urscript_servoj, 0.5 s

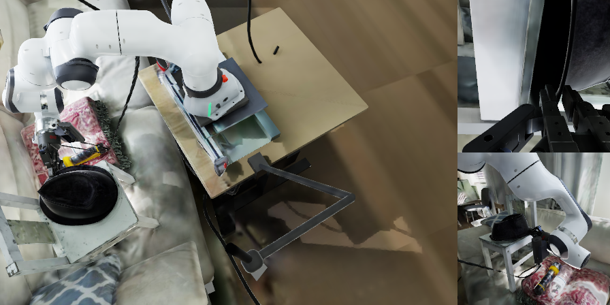R joints -19 78 -15 -77 89 76 -67, 592 -38 295, 23 97 -3, 2 3 100, 13. Camera 243 591 1358, -20 -34 -92, -86 51 0
servoj([-0.3308, 1.3632, -0.2590, -1.3493, 1.5503, 1.3185, -1.1620])
rq_move(218)

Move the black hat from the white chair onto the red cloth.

servoj([-0.3963, 1.0715, -0.3628, -1.7289, 1.5683, 1.2720, -1.2336])
rq_move(255)
